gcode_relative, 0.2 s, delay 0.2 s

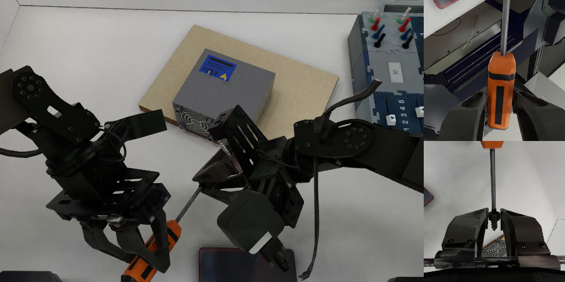R 185 16 235, 9 72 -68, 55 53 64, 13. L 84 79 271, -52 -45 -73, -19 -77 61, 24. Camera 22 -6 677, 44 4 -89, 2 -100 -4

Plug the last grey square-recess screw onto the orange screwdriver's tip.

T1 G91 G1 X-1.2 Y1.3 Z1.0 A0.0 B0.0 C0.4 S29.9
T2 G91 G1 X0.0 Y0.0 Z0.0 A0.0 B0.0 C0.0 S0.0
